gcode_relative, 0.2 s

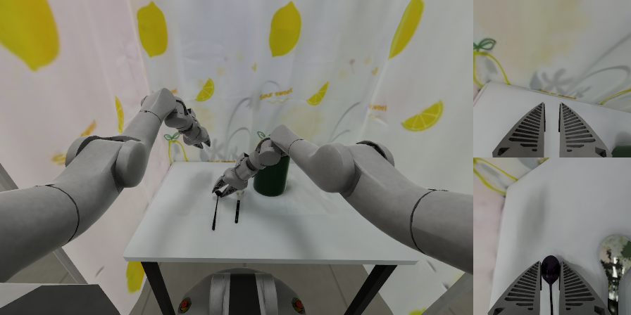R 415 104 33, 27 57 -78, 3 -81 -58, 35. L 601 178 172, 69 -14 -71, 6 -97 25, 27. Base. Camera -238 25 592, 86 0 -50, 0 -100 0

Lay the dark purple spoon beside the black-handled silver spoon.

T1 G91 G1 X-2.0 Y3.5 Z0.7 A0.2 B0.1 C0.3 S24.0
T2 G91 G1 X0.0 Y0.0 Z0.0 A0.0 B0.0 C0.0 S28.7
